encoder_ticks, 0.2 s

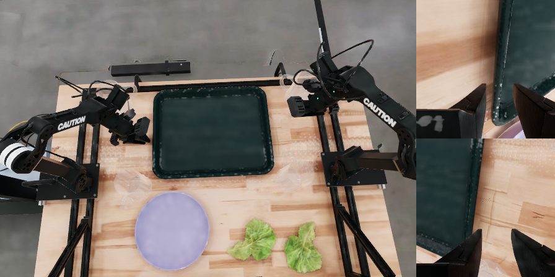R joints -63 74 57 -65 -19 18, 177 -309 143, -3 35 -94, 16 -92 -35, 24. L joints 57 88 39 -33 41 -32, 138 236 53, -27 -58 -76, 3 -80 60, 23. Camera -163 6 1003, 30 0 -95, -5 -100 -1
1334,2886,2695,1304,1827,2257,24,2694,3052,2487,1671,2509,1679,23

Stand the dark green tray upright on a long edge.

1401,2919,2579,1451,1728,2351,23,2694,3052,2487,1671,2509,1679,23
